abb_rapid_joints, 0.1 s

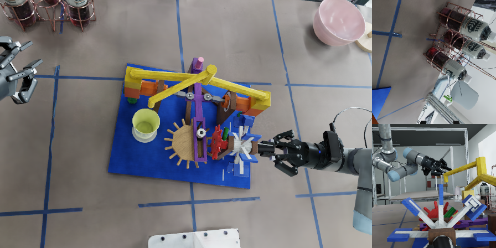R joints 21 -89 101 -148 -95 198, 329 -196 125, 16 99 -1, 98 -16 -7, 29. L joints -37 -80 -114 -161 -74 -168, 505 381 283, 79 -37 -49, 61 37 70, 35. Camera 152 199 850, 32 -22 -92, -8 -98 20
T_ROB_R: MoveAbsJ [20.9,-89.3,101.4,-148.0,-95.0,197.9], vmax, fine, tool0;
T_ROB_R: g_MoveTo 29.2;
T_ROB_L: MoveAbsJ [-37.0,-80.3,-114.2,-160.8,-73.7,-167.7], vmax, fine, tool0;
T_ROB_L: g_MoveTo 35.5;

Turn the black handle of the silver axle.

T_ROB_R: MoveAbsJ [20.9,-89.3,101.4,-148.2,-94.7,235.7], vmax, fine, tool0;
T_ROB_R: g_MoveTo 0.2;
T_ROB_L: g_MoveTo 35.7;
